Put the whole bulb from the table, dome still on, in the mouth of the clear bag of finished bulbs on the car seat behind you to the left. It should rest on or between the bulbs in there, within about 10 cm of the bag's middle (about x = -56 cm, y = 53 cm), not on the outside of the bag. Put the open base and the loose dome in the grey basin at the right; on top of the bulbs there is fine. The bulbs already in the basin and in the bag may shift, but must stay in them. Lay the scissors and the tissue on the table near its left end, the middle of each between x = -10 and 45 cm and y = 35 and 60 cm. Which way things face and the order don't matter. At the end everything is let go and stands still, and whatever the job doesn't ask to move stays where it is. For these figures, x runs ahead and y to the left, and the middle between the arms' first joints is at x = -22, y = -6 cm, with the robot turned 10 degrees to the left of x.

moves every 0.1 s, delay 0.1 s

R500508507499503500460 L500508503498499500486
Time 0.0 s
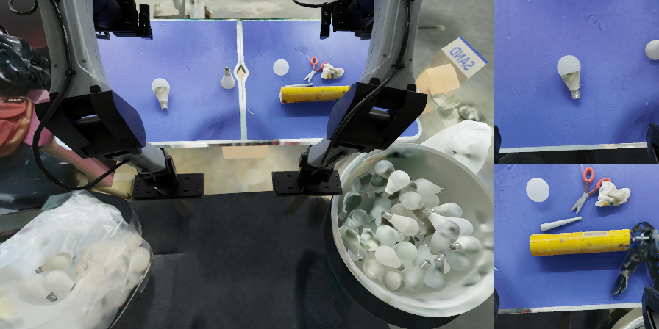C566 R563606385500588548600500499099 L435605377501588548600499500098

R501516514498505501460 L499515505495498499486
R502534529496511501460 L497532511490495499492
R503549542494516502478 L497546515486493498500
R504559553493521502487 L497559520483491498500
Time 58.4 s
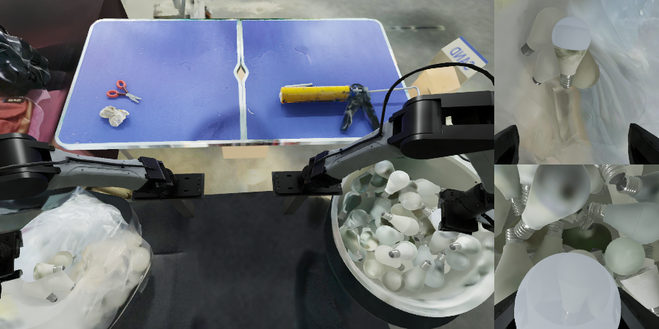C566 R647680278520598493466500406059 L350686260478597495470498595073

R505553471499507497500
R506549486498503497500
R508534495498501496500
R510524496498500495500
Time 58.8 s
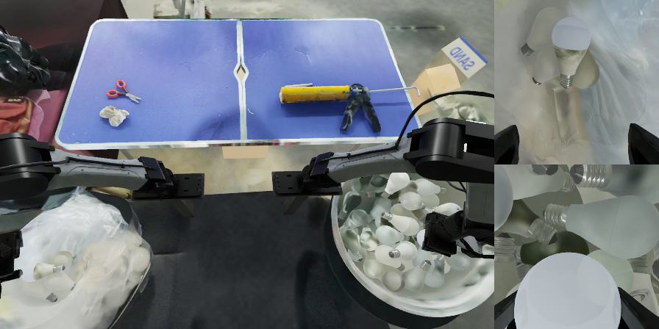C566 R645698272518598492460500408059 L350686260478597495470498595073

R510511496498500495500
R507505497498500497500
R504501498
R502501499
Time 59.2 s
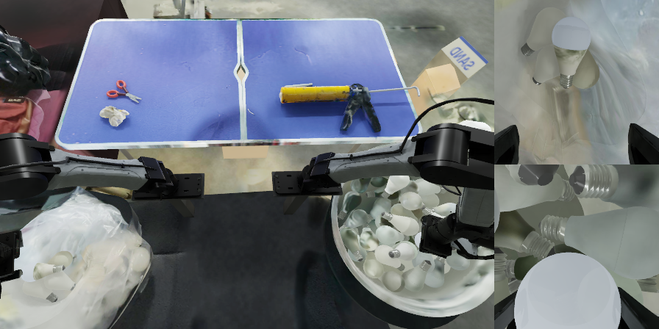C566 R647700271522597491460500408059 L350686260478597495470498595073

R501501500500500500520
R500501500500500500520
R500501500500500500513
hold
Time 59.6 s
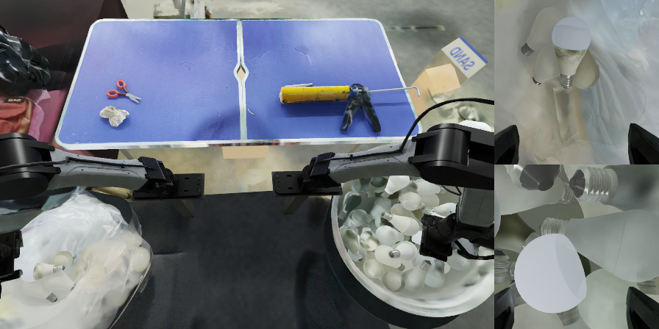C566 R647700271522597490460500408078 L350687260478597495470498595073

hold
hold
hold
hold
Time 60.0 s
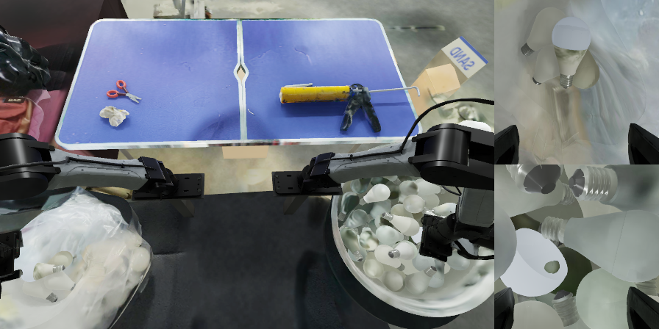C566 R647700271522597490460500408078 L350687260478597495470498595073

hold
hold
R500491500
R500482500
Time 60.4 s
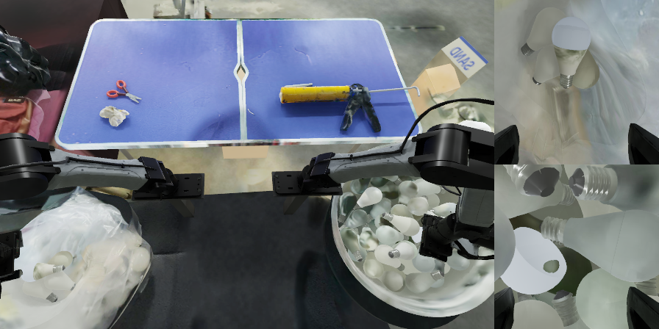C566 R647701271522597490460500408078 L350687260478597495470498595073

R500460500
R502439499
R505416498498500497500
R504405498498500496500
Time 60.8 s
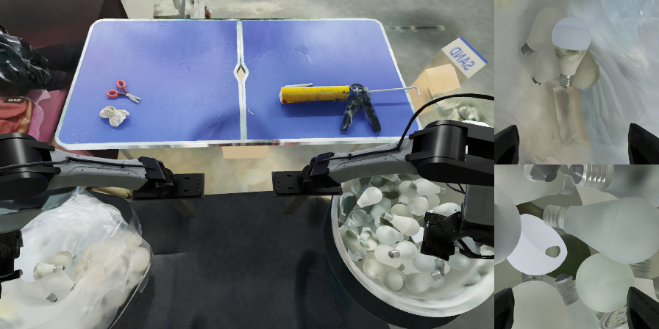C566 R647690271521597491460500408078 L350687260478597495470498595073

R484420507
R464439516
R455466519501500504500
R458483518502500505500
